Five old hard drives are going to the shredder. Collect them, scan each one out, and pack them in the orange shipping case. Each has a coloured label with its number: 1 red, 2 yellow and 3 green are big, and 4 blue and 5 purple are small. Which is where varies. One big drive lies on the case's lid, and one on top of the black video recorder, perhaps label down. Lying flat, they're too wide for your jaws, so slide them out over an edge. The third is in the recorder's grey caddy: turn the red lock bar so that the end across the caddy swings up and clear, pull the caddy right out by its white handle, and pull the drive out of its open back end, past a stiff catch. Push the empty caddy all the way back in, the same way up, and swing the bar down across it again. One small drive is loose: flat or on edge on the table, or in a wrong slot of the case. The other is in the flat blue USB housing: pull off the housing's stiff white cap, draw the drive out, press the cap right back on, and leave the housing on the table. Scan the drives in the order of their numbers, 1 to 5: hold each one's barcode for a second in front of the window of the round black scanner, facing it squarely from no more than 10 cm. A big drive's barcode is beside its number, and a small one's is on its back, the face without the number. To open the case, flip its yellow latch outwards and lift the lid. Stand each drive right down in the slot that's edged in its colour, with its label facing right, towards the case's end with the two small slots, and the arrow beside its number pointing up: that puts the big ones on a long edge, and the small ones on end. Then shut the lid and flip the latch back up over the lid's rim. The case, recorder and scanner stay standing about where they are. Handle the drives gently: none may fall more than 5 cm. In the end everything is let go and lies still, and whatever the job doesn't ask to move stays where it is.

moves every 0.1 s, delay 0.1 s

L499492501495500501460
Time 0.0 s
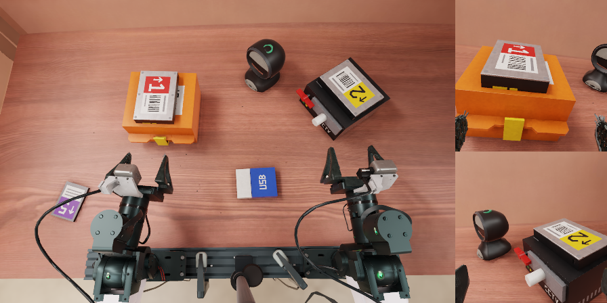C572 R568648292494501600600508505092 L453655289512512599599487490092

L499483502490499501460
L498460514480499503480
L496436527476498505500
L496437548472499507500
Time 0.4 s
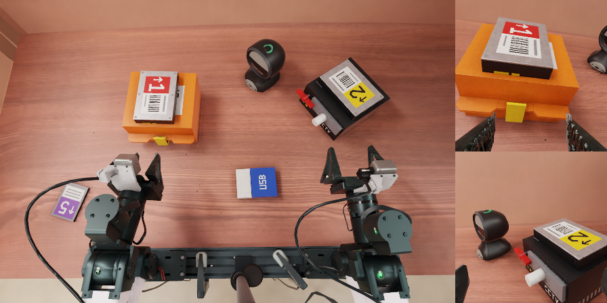C572 R568648292494501600600508505092 L453650292511541591599485495052

L497448561473500509500
L499469570474501510500
L500482573476502510500
L500498571478503510500
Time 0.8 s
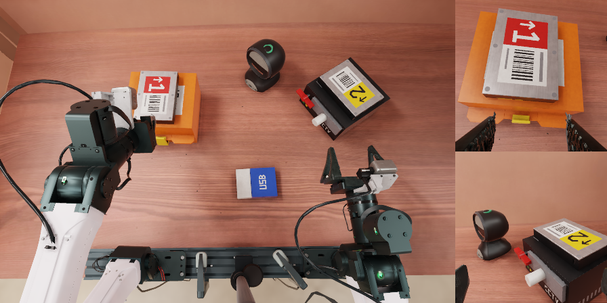C572 R568648292494501600600508505092 L452644313507576565600491500052

L501507571480503509500
L501510555485503508500
L502508541491503506500
L501497523498503505500
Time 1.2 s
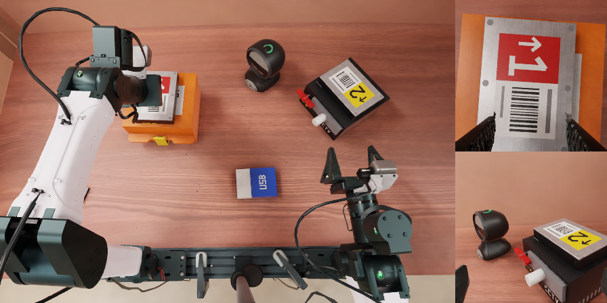C572 R568648292494501600600508505092 L452651331503590543600497499052

L501490515503502503500
L501489509504502502500
L501490508503502502500
L501490508503502502500
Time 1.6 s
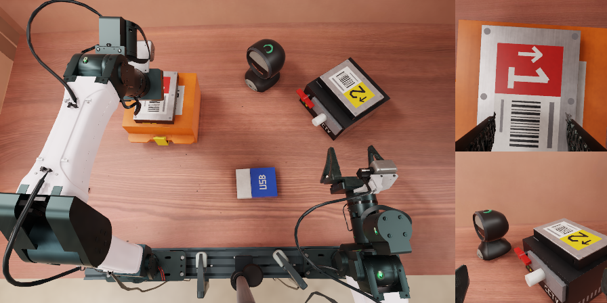C572 R568648292494501600600508505092 L452651332502591542600498499052

L501490508503502502500
L501493506502501501500
L500497503
hold
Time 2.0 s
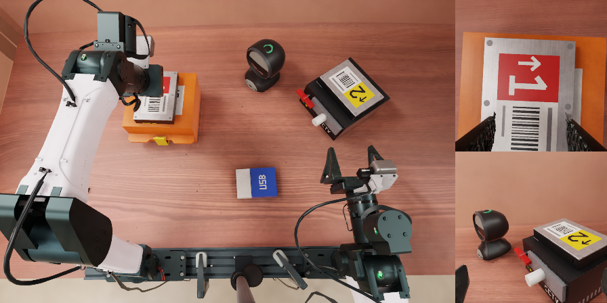C572 R568648292494501600600508505092 L452648334502589545600499497052

hold
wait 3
L498503510499500500500
L496506520497499500500
L496514541494499500500
